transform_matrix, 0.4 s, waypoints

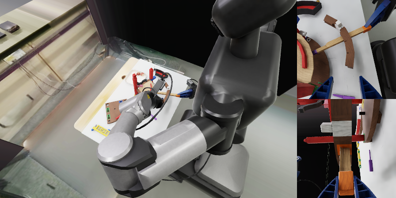R 159 -123 90, 75 66 -1, -2 1 -100, 19. L 248 45 235, -9 -68 -72, -99 12 1, 35. Camera 104 436 910, 24 -45 -86, -88 -47 0
right matrix: 0.656 -0.017 0.755 0.159 -0.755 0.005 0.656 -0.123 -0.015 -1.000 -0.009 0.090; gripper: 0.019
left matrix: -0.080 -0.993 -0.091 0.248 -0.720 0.121 -0.684 0.045 0.690 0.011 -0.724 0.235; gripper: 0.035

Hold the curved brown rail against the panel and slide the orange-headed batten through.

right matrix: 0.649 -0.018 0.761 0.180 -0.761 0.004 0.649 -0.118 -0.015 -1.000 -0.011 0.089; gripper: 0.000
left matrix: -0.079 -0.993 -0.090 0.248 -0.720 0.119 -0.683 0.045 0.689 0.011 -0.725 0.235
